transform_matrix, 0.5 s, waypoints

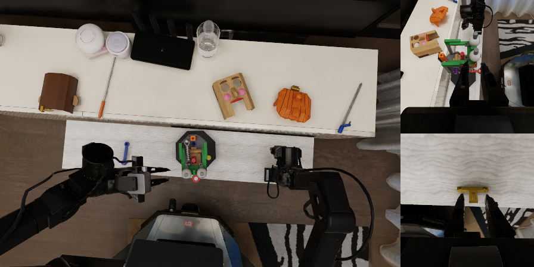R 308 -319 -82, 2 0 -100, 4 -100 0, 30. L 304 49 238, 12 -86 -49, -99 -12 -3, 19. Camera 384 -34 870, 5 1 -100, 8 -100 -1
right matrix: 0.999 0.042 0.017 0.308 0.042 -0.999 -0.003 -0.319 0.017 0.003 -1.000 -0.082; gripper: 0.030
left matrix: 0.032 -0.992 0.120 0.304 -0.490 -0.120 -0.863 0.049 0.871 -0.031 -0.490 0.238; gripper: 0.019

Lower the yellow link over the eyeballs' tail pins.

right matrix: 0.999 0.048 0.011 0.307 0.048 -0.999 0.003 -0.318 0.011 -0.002 -1.000 -0.097; gripper: 0.025
left matrix: 0.033 -0.992 0.121 0.304 -0.490 -0.121 -0.863 0.049 0.871 -0.031 -0.490 0.238; gripper: 0.018
